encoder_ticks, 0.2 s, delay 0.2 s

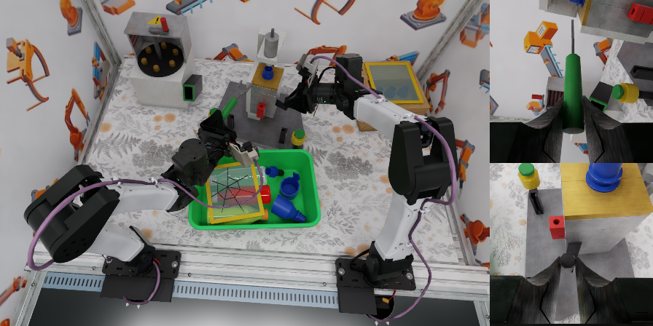R joints 14 114 80 -1 -52 -28, 462 -71 151, 31 88 -35, 94 -34 0, 17. L joints -40 80 24 56 -17 78, 350 118 205, 92 -40 -1, -10 -20 -97, 20. Camera -131 35 850, 47 1 -88, 5 -100 1
2209,3340,2963,2037,1454,1735,17,1590,2957,2325,2686,1850,2936,20

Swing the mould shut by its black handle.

2217,3349,2973,2035,1461,1734,2,1643,2892,2307,2619,1818,2672,4
